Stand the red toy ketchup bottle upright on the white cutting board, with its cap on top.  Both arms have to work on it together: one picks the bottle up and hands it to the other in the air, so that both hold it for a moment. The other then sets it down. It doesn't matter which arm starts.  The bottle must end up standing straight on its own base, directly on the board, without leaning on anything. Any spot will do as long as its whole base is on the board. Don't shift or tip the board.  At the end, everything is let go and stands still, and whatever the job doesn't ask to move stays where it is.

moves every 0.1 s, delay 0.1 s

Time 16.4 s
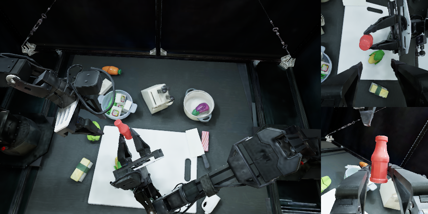C564 R472649307457481588584456531029 L460635305560577481504473404046

R499499487 L503493502
R499499487502498501490 L502493502
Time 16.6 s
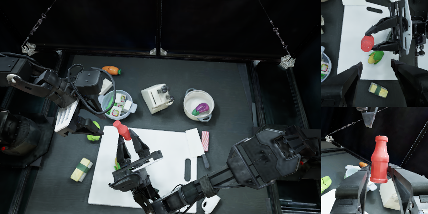C564 R472648306457481588584455531029 L461634305560578481505473404046

R500500490 L502495501
R500500492 L502496500
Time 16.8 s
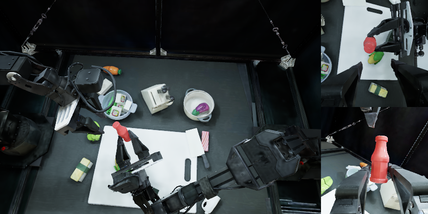C564 R472648305457481588584455531029 L461634305560577481505472404046

R501501492 L501497500
R501500493 L501497500
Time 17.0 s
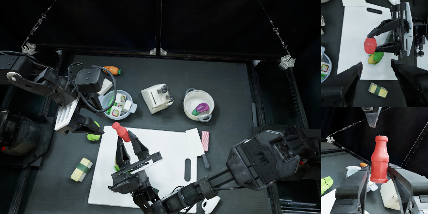C564 R471648305457480588584455531029 L461633305560577480505472404046

R501501492 L501498500
R501501493
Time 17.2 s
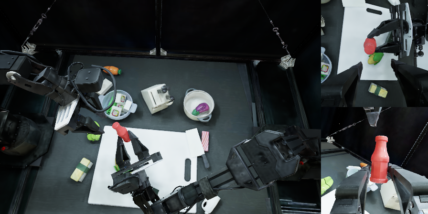C564 R472648305457480588584455531029 L461633305560577480504472404046

R500500494
R501501496
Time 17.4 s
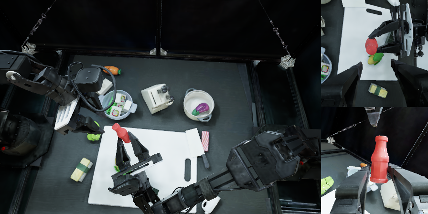C564 R472648304456479588584455531029 L461633305561577480504472404046

hold
hold
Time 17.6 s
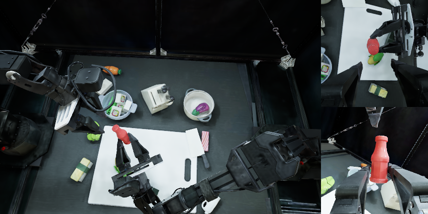C564 R472648303456479587584455531029 L461633305561577480504472404046

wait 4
L505504503499500501500
L508508505
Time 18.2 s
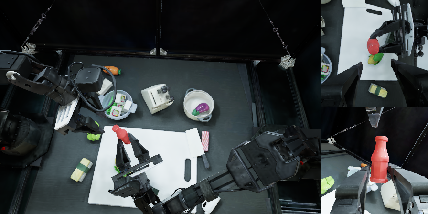C564 R472648303456479587584455531029 L461633305560577480504472404046

L510509505
L507505503
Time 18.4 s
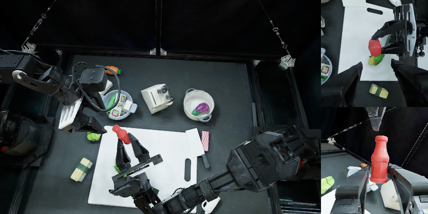C564 R472648303456479587584455531029 L463635306559578480504472404046

L505504500
L506504499499500499500
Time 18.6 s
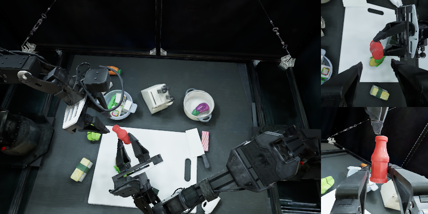C564 R472649303456479587584455531029 L464636307559578480505472404046

L506505498
L505507498
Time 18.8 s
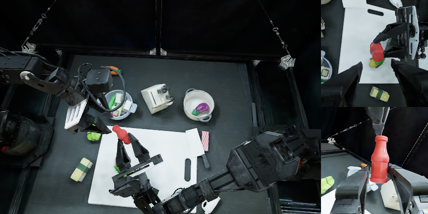C564 R472649303456479587584455531029 L465636306560577480504471404046

L505508498
L504508498
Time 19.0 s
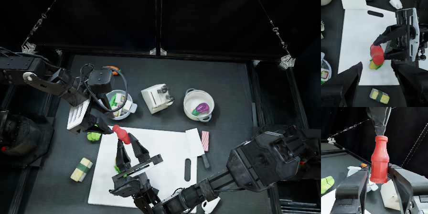C564 R472649303456479587584455531029 L466637306560577480505471404046

L501507498
L499504498
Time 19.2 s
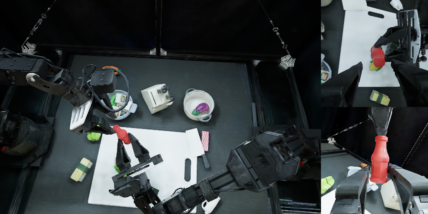C564 R472649303456479587584455531029 L467637307561577480505471404046

L498504498
L498503498
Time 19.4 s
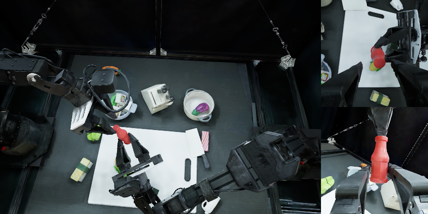C564 R472649303456479587584455531029 L468638307561577480505471404046

L498504497
L497504498
L498503498
L499502499
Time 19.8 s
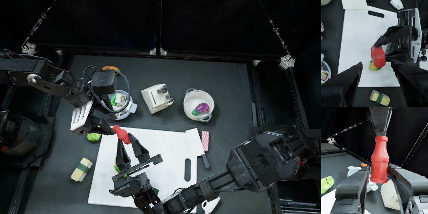C564 R472649303456479587584455531029 L467638306560577480505471404046

hold
hold
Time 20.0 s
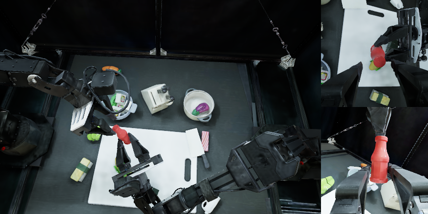C564 R472649303456479587584455531029 L467639306560577479505471404046

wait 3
L502502498501501503500
L504503497502501506500
L505504496503501508500
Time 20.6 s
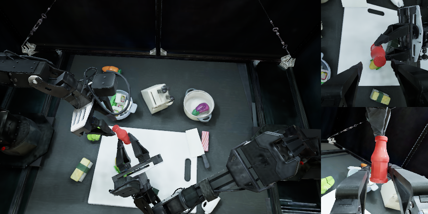C564 R472649303456479587584455531029 L467640306558579480505472404046

L507502498502500505500
L507503498502500503500
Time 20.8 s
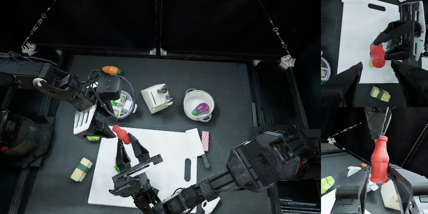C564 R472649303456479587584455531029 L467641305554582480505474404046

L508503499501499502500
L507501499
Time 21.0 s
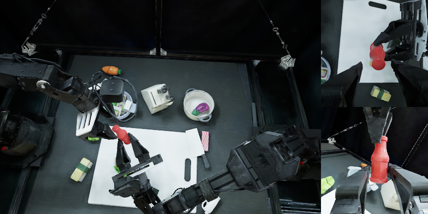C564 R472649303456479587584455531029 L468642305552583481506475403046

L505498500
L504496501
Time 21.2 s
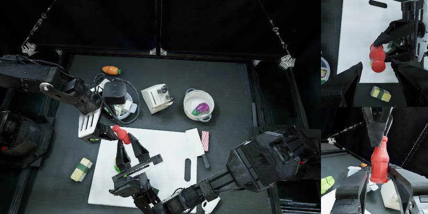C564 R472649303456479587584455531029 L468643304552584482506475403046

L504495501
L504496500
L504496501
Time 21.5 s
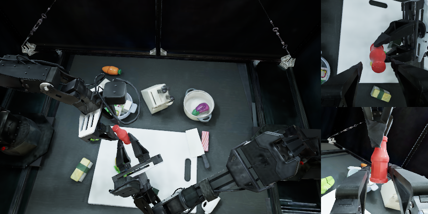C564 R472649303456479587584455531029 L469643304552584482506475403046

L502498500
L501498500
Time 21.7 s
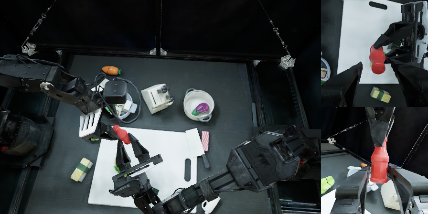C564 R472649303456479587584455531029 L469643304552583482506475403046

hold
hold
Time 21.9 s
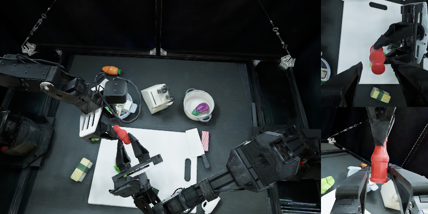C564 R472649303456479587584455531029 L469642305552583482507475403046

hold
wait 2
L500500500500500500460
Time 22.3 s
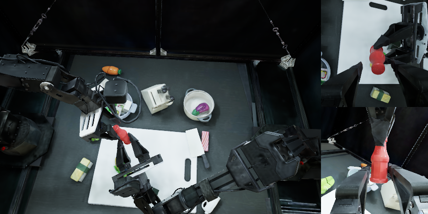C564 R472649303456479587584455531029 L469642304552583482507475403046

L501500501500500500460
L501500501500500500467
